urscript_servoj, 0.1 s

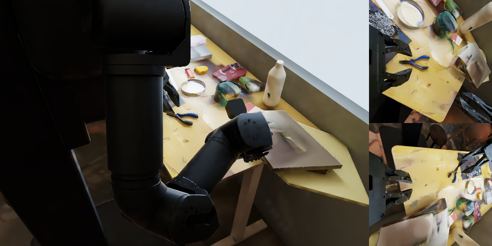R joints 12 -29 20 -117 32 33 67, 290 -125 50, 9 49 -87, 98 -18 0, 21. L joints 29 45 -14 -131 10 52 -18, 250 189 37, 33 -37 -87, -74 -67 0, 45. Camera -119 -624 783, 33 66 -68, 89 -45 0
servoj([0.2081, -0.5024, 0.3513, -2.0355, 0.5667, 0.5684, 1.1656]) # right
rq_move(198) # right
servoj([0.5047, 0.7800, -0.2471, -2.2880, 0.1702, 0.9094, -0.3120]) # left
rq_move(134) # left

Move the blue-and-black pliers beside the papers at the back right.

rq_move(201) # right
servoj([0.4930, 0.7776, -0.2577, -2.2788, 0.1635, 0.9102, -0.3156]) # left
rq_move(136) # left
